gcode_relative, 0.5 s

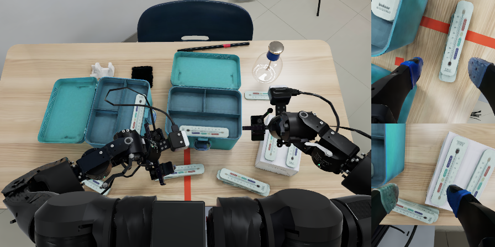R 265 -216 181, 35 1 -94, 3 -100 0, 54. L 203 49 118, 13 -39 -91, -96 -29 -1, 53. Camera -6 0 888, 37 0 -93, 0 -100 -1

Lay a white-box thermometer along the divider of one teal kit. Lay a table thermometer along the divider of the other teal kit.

T1 G91 G1 X-2.9 Y-34.4 Z-21.9 A0.2 B0.0 C-16.5 S54.5
T2 G91 G1 X-17.9 Y-13.1 Z-25.3 A-0.3 B0.2 C-11.4 S54.3
